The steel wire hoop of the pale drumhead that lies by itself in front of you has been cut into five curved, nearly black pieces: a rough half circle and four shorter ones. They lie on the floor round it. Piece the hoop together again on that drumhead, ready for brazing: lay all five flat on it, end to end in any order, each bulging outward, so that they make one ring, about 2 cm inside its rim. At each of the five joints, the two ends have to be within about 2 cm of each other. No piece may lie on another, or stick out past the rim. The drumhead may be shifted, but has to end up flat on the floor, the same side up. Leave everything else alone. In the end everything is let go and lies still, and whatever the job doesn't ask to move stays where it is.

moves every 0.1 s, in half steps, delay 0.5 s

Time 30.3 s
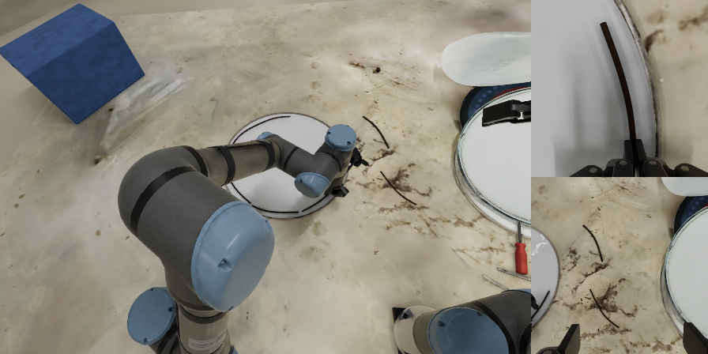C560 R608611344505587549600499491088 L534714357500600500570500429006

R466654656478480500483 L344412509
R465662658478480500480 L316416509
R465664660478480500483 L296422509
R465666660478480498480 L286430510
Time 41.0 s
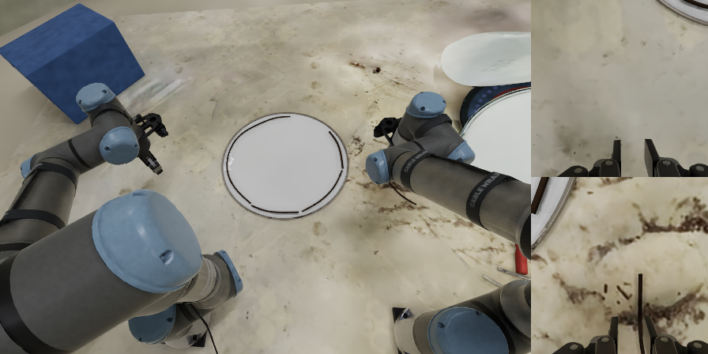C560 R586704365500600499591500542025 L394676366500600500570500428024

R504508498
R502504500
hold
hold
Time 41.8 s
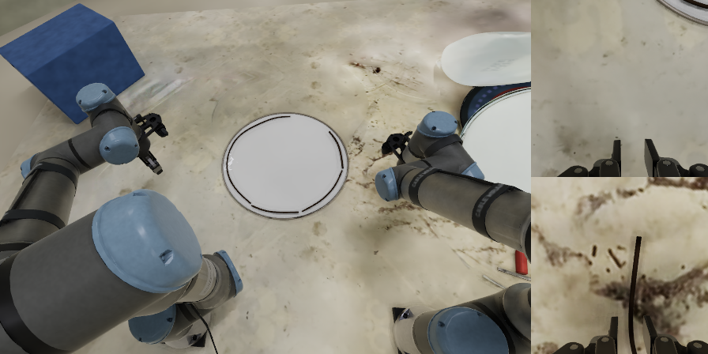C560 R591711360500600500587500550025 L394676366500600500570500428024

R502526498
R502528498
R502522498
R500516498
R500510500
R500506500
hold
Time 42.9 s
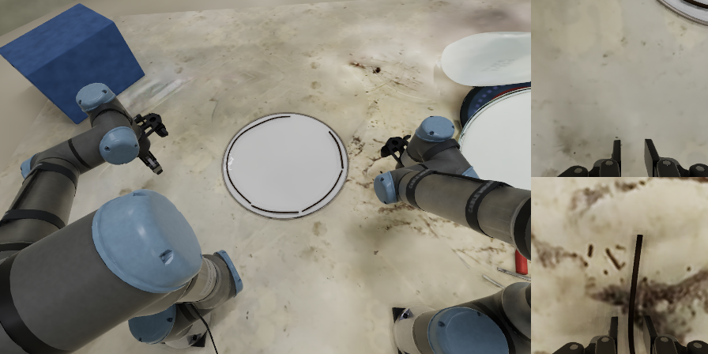C560 R592715360500600500587500550025 L394676366500600500570500428024

hold
R500484500500500500486
R500474500500500500495
R500460500500500500495
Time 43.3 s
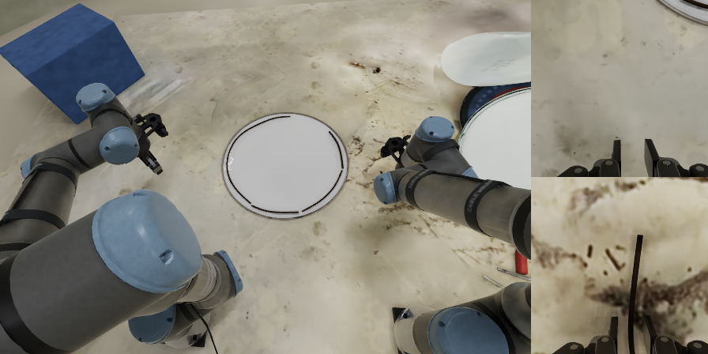C560 R592715360500600500587500549025 L394676366500600500570500428024

R498448502502500500495
R500454502
R500460502
R498472502
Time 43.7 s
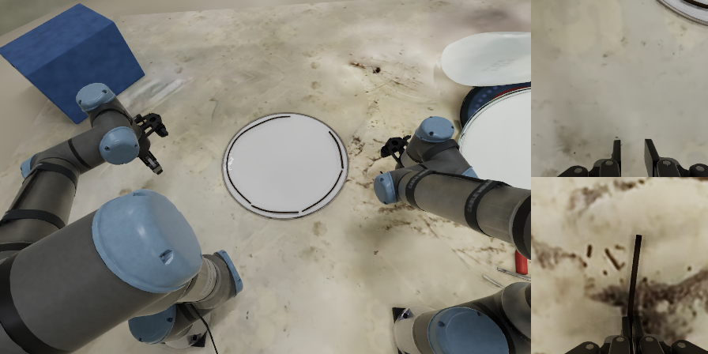C560 R592715360500600499587500549006 L394676366500600500570500428024

R498482502
R498488502
R498494502
R498496502
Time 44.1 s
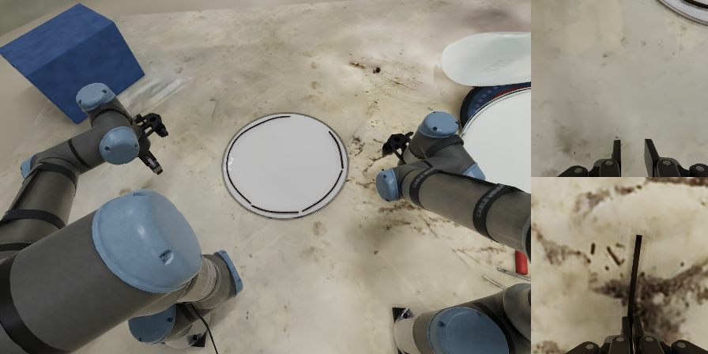C560 R592710360500600500587500549006 L394676366500600500570500428024

R498496502
hold
hold
hold
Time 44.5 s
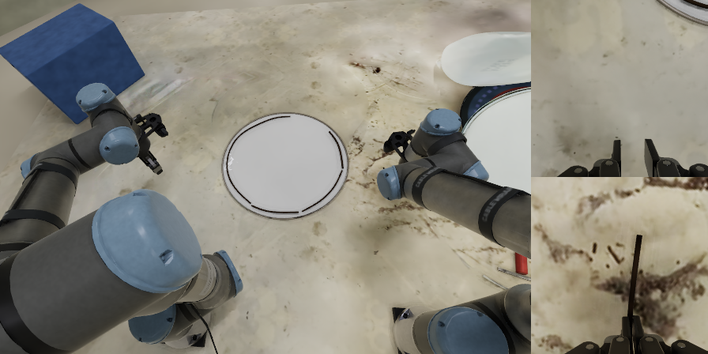C560 R592708360500600500587500548006 L394676366500600500570500428024

hold
hold
R497494506500508500495
R491486513500516500495
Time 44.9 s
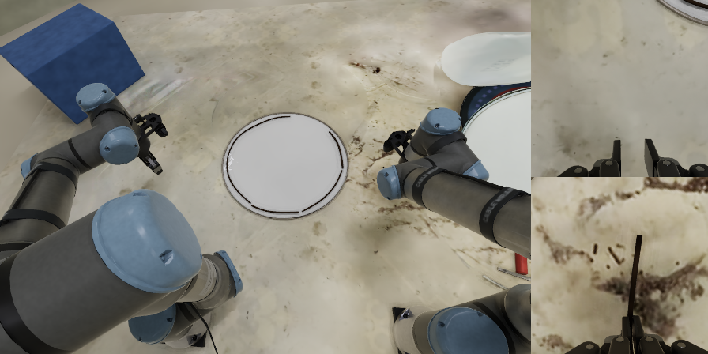C560 R591707360500600500587500549006 L394676366500600500570500428024

R477480530500542500495
R464474546500566500495
R446472567500586500495
R431474583498600500495
R417474600498608500495
R406476613498610500495
R399480622500612502495
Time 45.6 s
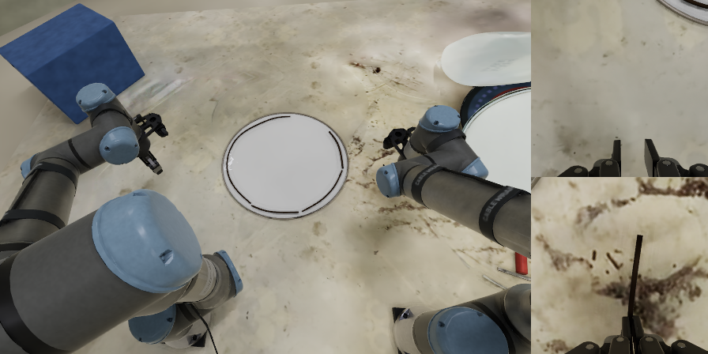C560 R590705362500600500592499540006 L394676366500600500570500428024

R394482628500612500495
R392486631500612500495
R390490633500612500495
R388494633500612500495
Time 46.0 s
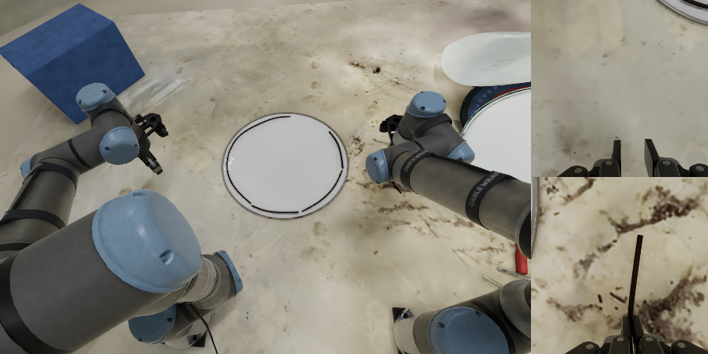C560 R581702373501600500600499499006 L394676366500600500570500428024

R388496635500612500495
R388500635500612500495
R390502635500612500495
R390508635500612500495
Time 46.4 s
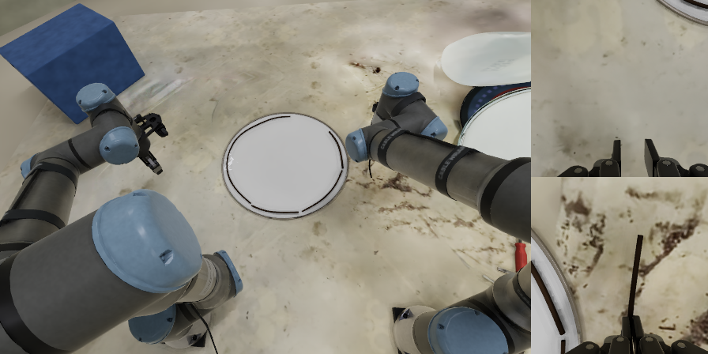C560 R569699388500600500589500454006 L394676366500600500570500428024

R390512633500612500495
R390520633500614500495
R392524633500614500495
R397534626500614500495
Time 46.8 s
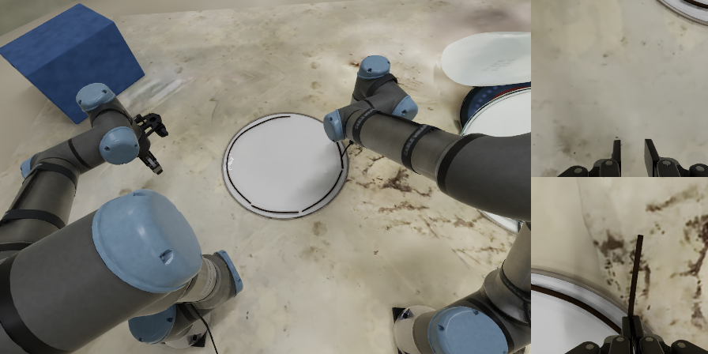C560 R555699405500600500559500419006 L394676366500600500570500428024

R403540620500612500495
R415548602498606500495
R426556589498602500495
R444560568498584500495
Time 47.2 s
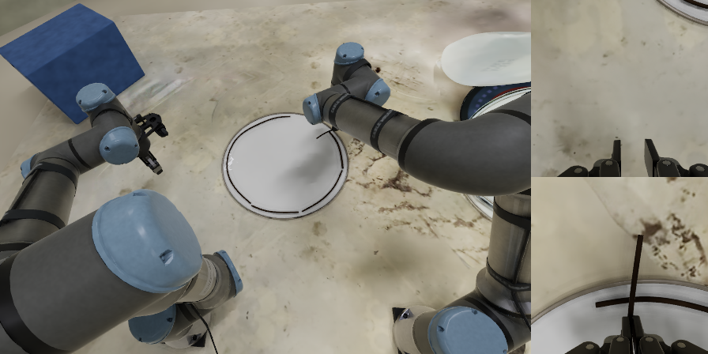C560 R542700421500600500516500401006 L394676366500600500570500428024

R456562550500570500495
R473554531500548500495
R484544518500530500495
R491532511500518500495
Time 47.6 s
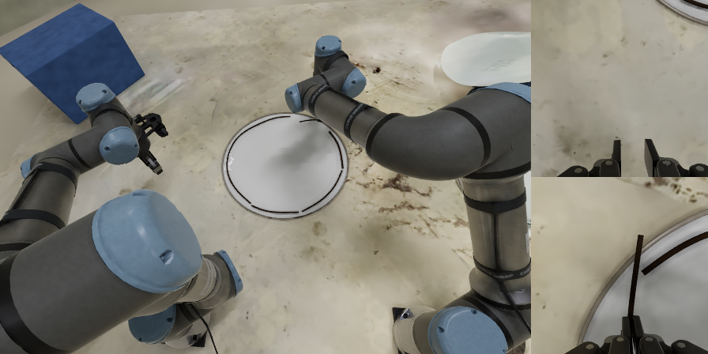C560 R531704435500600500471500404006 L394676366500600500570500428024

R496522504500508500495
R498514502
R498510502
R500506500
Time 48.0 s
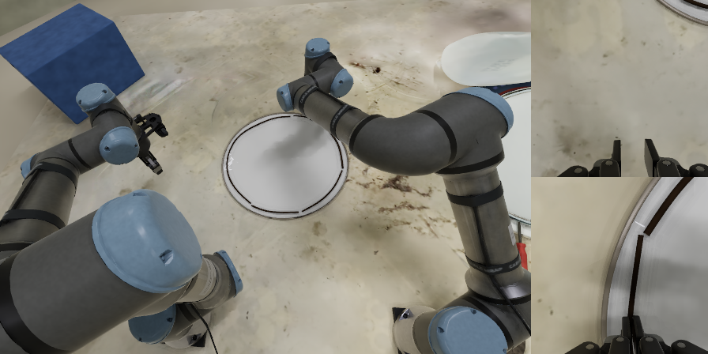C560 R526711441500600500446500416006 L394676366500600500570500428024

R500506500
R500504500
hold
hold
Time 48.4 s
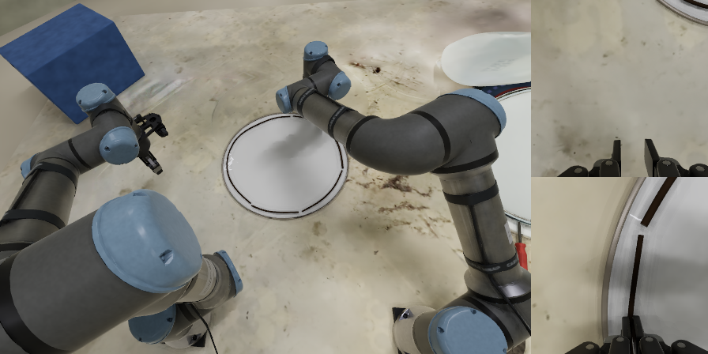C560 R526713441500600500443500418006 L394676366500600500570500428024

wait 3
R500500500500500500519
R500500500500500500519
R504480498500500500519
R506460497500500500519
